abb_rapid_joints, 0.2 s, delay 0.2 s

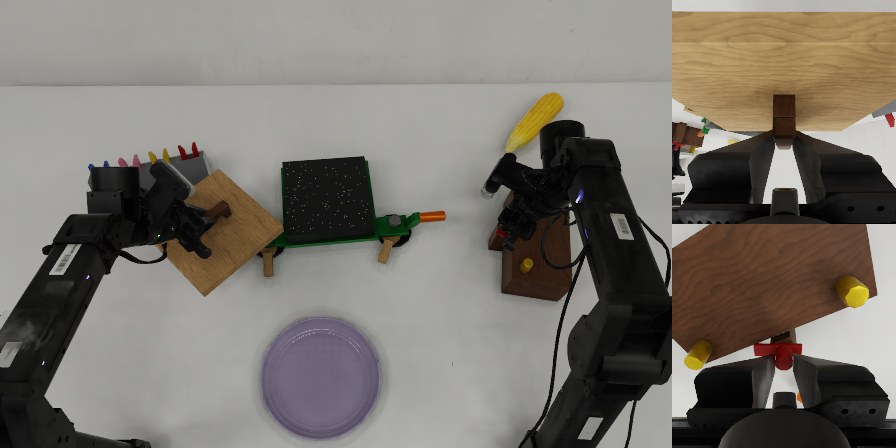R joints -4 111 100 -70 -12 -58, 403 -299 89, 15 22 -97, -82 57 0, 16. L joints 0 89 68 -34 30 33, 393 213 134, 50 -49 -71, 69 72 -2, 16. Camera -18 -20 885, 47 2 -88, 1 -100 -2
T_ROB_R: MoveAbsJ [-3.6,110.8,99.9,-69.9,-12.1,-58.4], vmax, fine, tool0;
T_ROB_R: g_MoveTo 16.0;
T_ROB_L: MoveAbsJ [-0.1,89.2,68.5,-33.6,29.7,33.5], vmax, fine, tool0;
T_ROB_L: g_MoveTo 16.0;

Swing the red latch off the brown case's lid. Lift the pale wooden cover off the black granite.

T_ROB_R: MoveAbsJ [-4.5,116.5,108.8,-79.3,-14.4,-83.9], vmax, fine, tool0;
T_ROB_R: g_MoveTo 0.0;
T_ROB_L: MoveAbsJ [17.7,74.3,55.1,-30.9,28.2,29.1], vmax, fine, tool0;
T_ROB_L: g_MoveTo 0.0;
